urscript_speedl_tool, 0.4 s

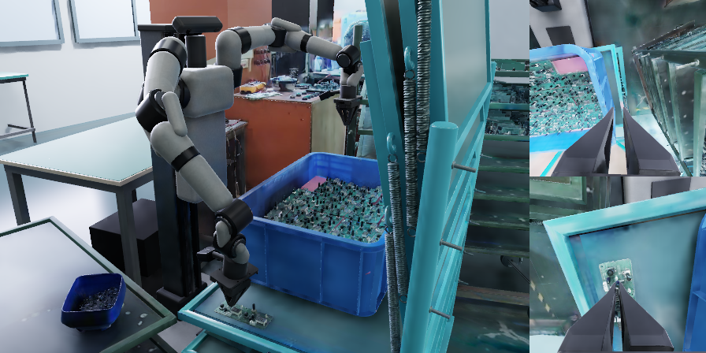R -80 640 876, -12 99 11, 63 -1 77, 5. L 299 353 1542, 3 100 2, 62 -4 78, 14. Camera 666, 0 34 94, 100 0 0

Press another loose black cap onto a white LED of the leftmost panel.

speedl(in_tool([-0.001, 0.000, 0.007, 0.00, 0.00, 0.00]), a=5) # right
rq_move(254) # right
speedl(in_tool([0.000, 0.000, 0.000, 0.00, 0.00, 0.00]), a=5) # left
rq_move(217) # left
